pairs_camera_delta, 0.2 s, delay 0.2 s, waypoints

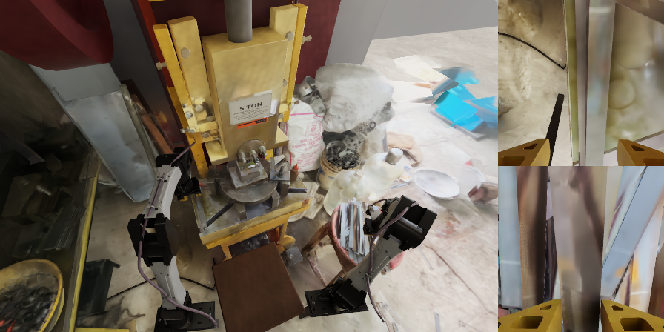R 594 329 973, 2 65 76, 99 11 -13, 21. L -246 126 848, 3 58 82, 94 -29 17, 38. Camera 1603, -3 -64 -77

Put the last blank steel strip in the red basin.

R: position x=+45 y=+17 z=+35 rotation rx=-0.2 ry=+4.4 rz=+5.9 grip=-21 | L: position x=+0 y=+0 z=+0 rotation rx=-0.2 ry=+0.0 rz=-0.2
